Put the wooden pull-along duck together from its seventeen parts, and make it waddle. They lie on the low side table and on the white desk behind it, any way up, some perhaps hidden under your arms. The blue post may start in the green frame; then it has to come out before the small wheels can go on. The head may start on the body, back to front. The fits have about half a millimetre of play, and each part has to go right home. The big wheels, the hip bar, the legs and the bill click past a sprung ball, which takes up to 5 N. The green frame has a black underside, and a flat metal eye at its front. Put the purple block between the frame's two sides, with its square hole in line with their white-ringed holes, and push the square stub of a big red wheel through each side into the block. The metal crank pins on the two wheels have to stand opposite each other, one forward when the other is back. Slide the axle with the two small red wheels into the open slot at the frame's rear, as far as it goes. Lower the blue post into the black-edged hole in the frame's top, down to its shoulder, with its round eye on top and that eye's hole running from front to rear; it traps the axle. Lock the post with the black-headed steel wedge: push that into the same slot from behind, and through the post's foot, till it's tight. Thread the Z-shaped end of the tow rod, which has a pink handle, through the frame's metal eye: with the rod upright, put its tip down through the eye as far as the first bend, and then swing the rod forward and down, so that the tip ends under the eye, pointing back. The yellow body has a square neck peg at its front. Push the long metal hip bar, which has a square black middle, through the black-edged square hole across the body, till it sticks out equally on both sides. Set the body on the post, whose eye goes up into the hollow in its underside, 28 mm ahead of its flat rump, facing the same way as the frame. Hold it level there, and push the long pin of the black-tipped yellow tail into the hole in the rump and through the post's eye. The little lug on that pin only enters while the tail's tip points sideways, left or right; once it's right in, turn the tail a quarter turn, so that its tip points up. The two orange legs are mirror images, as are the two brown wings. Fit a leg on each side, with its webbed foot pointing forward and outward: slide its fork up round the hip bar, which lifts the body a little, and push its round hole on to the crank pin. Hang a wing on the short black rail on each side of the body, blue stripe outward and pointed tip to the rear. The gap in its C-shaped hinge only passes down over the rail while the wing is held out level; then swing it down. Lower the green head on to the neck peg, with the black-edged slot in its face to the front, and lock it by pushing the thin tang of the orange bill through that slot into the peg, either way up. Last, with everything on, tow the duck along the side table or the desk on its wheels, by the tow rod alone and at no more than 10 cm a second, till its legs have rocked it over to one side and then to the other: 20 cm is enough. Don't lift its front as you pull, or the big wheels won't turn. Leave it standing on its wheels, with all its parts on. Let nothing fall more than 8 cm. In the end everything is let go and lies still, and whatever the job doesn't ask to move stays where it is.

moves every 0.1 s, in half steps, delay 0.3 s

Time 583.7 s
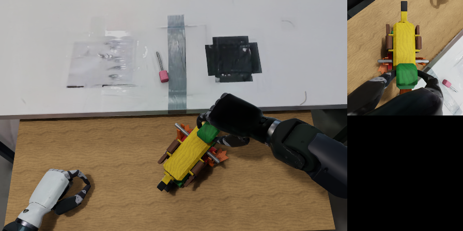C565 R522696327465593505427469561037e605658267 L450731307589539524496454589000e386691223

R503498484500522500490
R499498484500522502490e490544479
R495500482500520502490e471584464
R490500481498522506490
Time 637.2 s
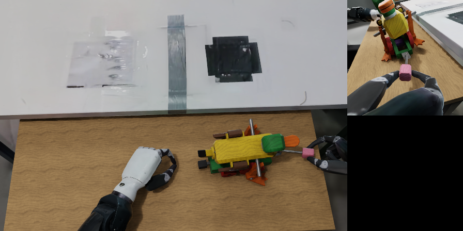C565 R589726326409540509516516597021e597688243 L504732321589540520502453588000e434713235

L524496504
L520496504
L520496504
L522496504
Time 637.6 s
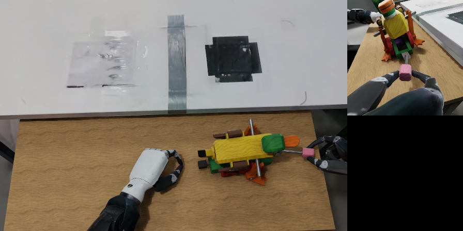C565 R589726326409540509516516597021e597688243 L508735321590540520500454589000e438713235

L522496504
L520498504
L518496505
L512494503
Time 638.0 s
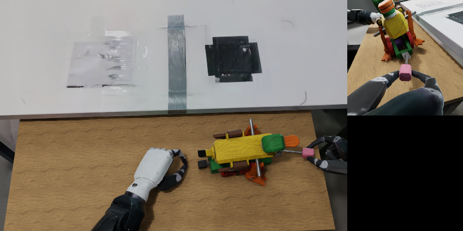C565 R589726326409540509516516597021e597688243 L511735322590539520500454589000e440713236

L508494503
L504496502
L504496502
L504496502
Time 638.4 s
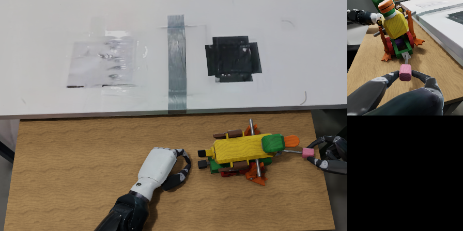C565 R589726326409540509516516597021e597688243 L513735322590539520500454589000e442713237

L504496502
L504496502
hold
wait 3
L510500501
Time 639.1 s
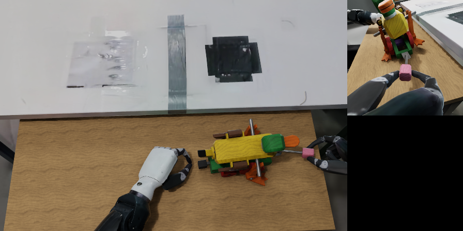C565 R589726326409540509516516597021e597688243 L514734322590539520501453588000e442713237

L518500501
L524498500
L522498500
L512500501
L508500501
L510500503
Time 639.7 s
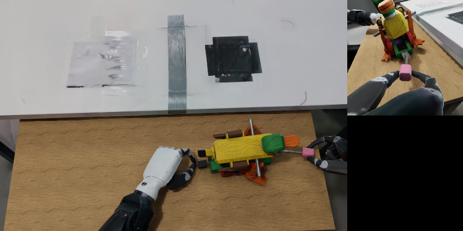C565 R589726326409540509516516597021e597688243 L517734322590539519501453588000e444713238

L514500501
L516500501
L516500501
L518500499
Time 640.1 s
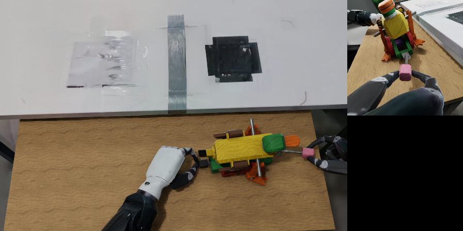C565 R589726326409540509516516597021e597688243 L518734323590539520501453588000e446713238

L514500499
L512498497
L510498497
L508498495
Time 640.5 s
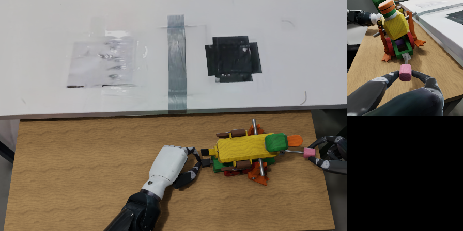C565 R590726326409540509517516597021e597687243 L520734324590539521500453588000e447713239

L508498495
L508500495
L508500495
L506500498
L506500498
L504500498
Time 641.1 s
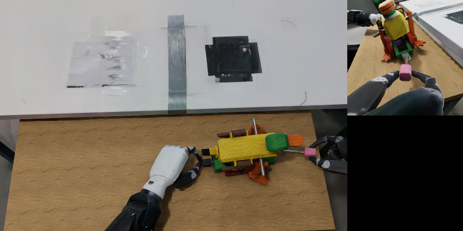C565 R590726326409540510517516597021e597687243 L520734324590539521500453588000e447712239

L504500498
L504500498
L504500498
L504500498
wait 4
L506502498
L508500497
L512500497
L514500497
L514500497
R496500498 L512500495
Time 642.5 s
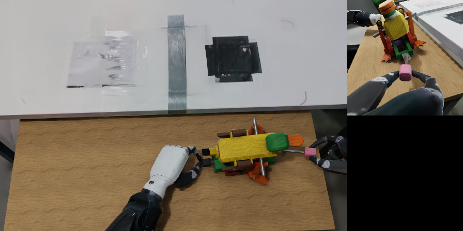C565 R590726326409540510517516597021e597687243 L520734324590539521500453588000e448712239

R496500498 L510500495
R494500498 L510500495
R494500498 L510500495
R494500498 L510500495
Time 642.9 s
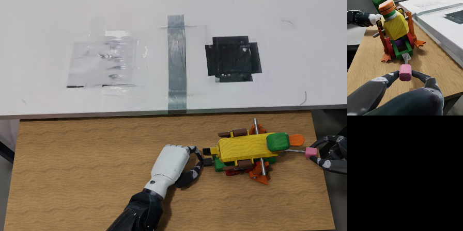C565 R590726326409540510518516597021e597687243 L521734324589539521499453588000e448712239

R496500498 L510500495
R494500498 L510500495
R494500498 L510500495
R494502498 L510500495
R494502498 L510500495
R494502498 L510500495
R494502498 L510500495
R494502498 L502500494
R494502498 L493502492
R494502498 L487502491
R496502498 L481504491
L459500491
L439498491
R504500500500504504490 L421488492
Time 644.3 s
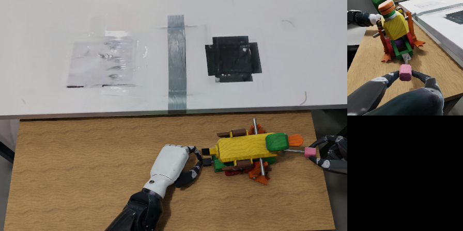C565 R590726326409540510517516597021e597688243 L520734324589540521500453588000e447712239

R510502501500506506490 L409486497498494502500
R512502501500508506490 L409472497500494502500
R512502499500506506490 L419462496
R512500501500506506490 L430464497
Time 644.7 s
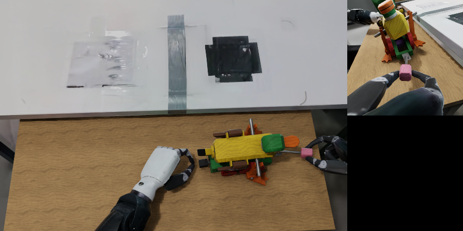C565 R588727326408539508516516597021e597688243 L514731321591538518503453588000e441713237

R512500501500506504490 L450478500e478500480
R510498503 L456484501e486502481
R510496503 L458484501
R510498501502504502490 L462480499
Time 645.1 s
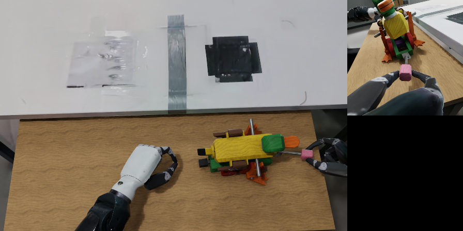C565 R588728325407535510517517597021e596688243 L503724320591538518502453588000e432713234

R510498503 L462484501
R508498501500504502490 L464490501
R506498502 L468494502
R506498502500502502490 L470494502e499502486
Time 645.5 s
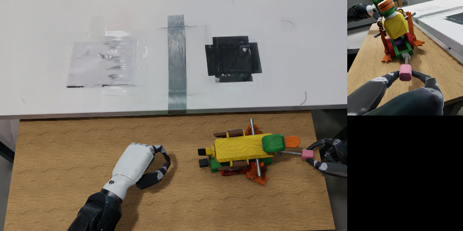C565 R589728325407534511518517597021e596688243 L499720319591538518502453588000e430713232

R504500500 L470494502e501502484
L470492502
R502500502500502502490 L480492500
L482498501
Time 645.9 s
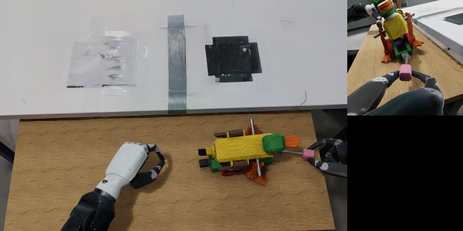C565 R589728325407533512519517597021e596688243 L495718319590539519502454589000e429713231

L482502503
L484502503
L484502503
L484502503
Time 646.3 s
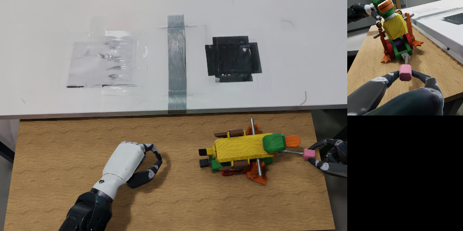C565 R590728325406533513519517597021e596688243 L495717319590539519501453588000e429713230

L488504501
L492502501
L496500500
hold
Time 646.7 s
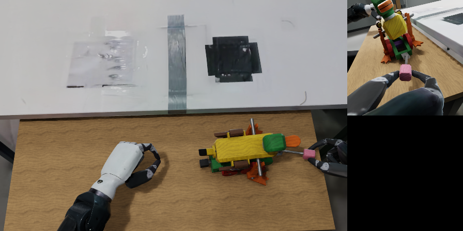C565 R590728325406533513519517597021e596688243 L494717319590539520501454589000e429713230

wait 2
R500500498500500500521
R498500500500500500521
R500502498500500500516
hold
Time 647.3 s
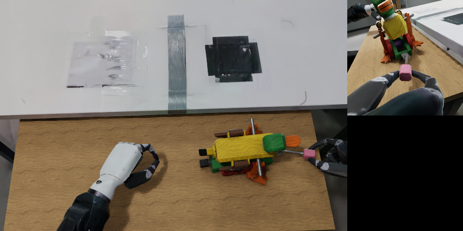C565 R590728325406533513519517597021e596688243 L493717319590539520501454589000e428713229

hold
hold
hold
hold
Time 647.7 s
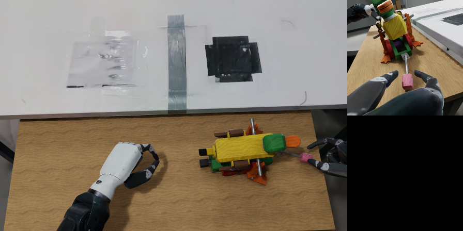C565 R590728326406532513520517597031e596688243 L493717319590539520501454589000e428713229

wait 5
R504484498
R510468495
R512458493
R515458491
R516444479
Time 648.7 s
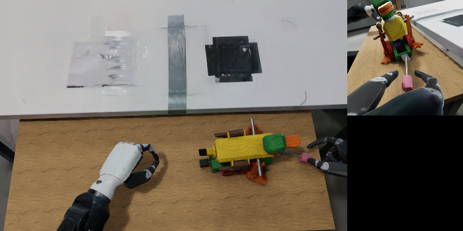C565 R589726326406532513519517597031e596688243 L493717319590539520501454589000e428713229

R520428470
R525422460
R529422458
R520454470
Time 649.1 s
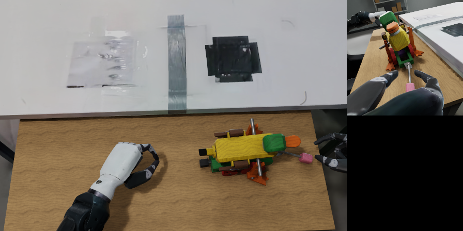C565 R591716324406531513519517597031e599688238 L493717319590539520501454589000e428713229

R511484485e519488481
R502502494e511492491
R500508496
R502504498
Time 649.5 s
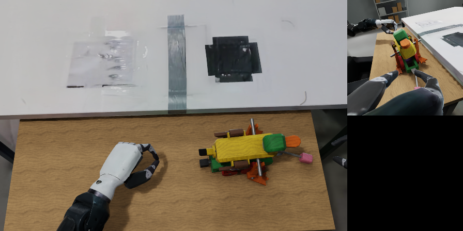C565 R596703319406532514519515597031e604686231 L493717319590539520501454589000e428713229

hold
hold
hold
hold
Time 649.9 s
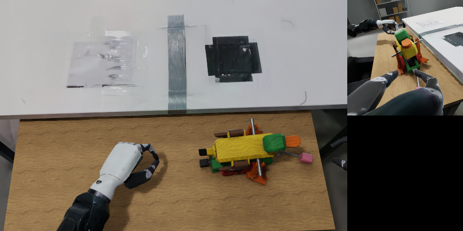C565 R595704318406532513519516597031e605685230 L493717319590539520501454589000e428713229

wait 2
L500500500500500500540
L500500500500500500540
L500500500500500500535
L500500500500500500515
L500500500500500500508
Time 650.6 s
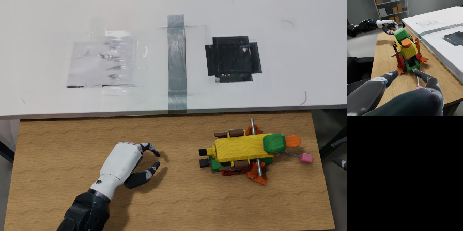C565 R595704318406532513519516597031e605685229 L493717319590539520501454589022e428713229

hold
hold
hold
hold
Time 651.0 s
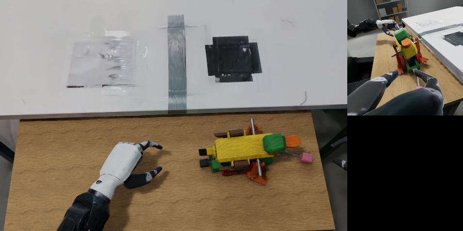C565 R595704318406532513519516597031e605685229 L493717319590539520501454589042e428713229

hold
hold
hold
hold
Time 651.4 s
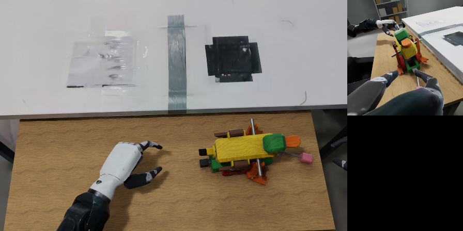C565 R595704318406532513519516597031e605685229 L493717319590539520501454589042e428713229

hold
hold
hold
hold
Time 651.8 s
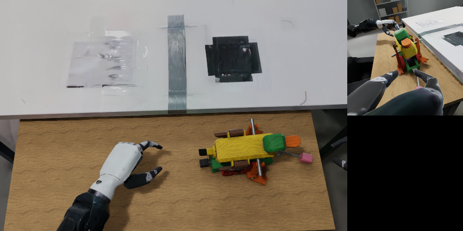C565 R595704318406532513519516597031e605685229 L493717319590539520501454589042e428713229

hold
hold
hold
hold
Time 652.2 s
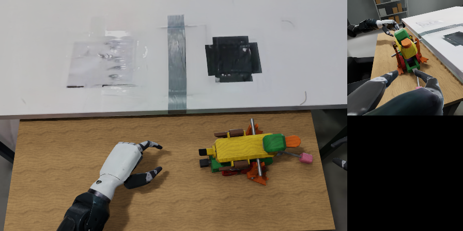C565 R595704318406532513519516597031e605685229 L493717319590539520501454589042e428713229

done
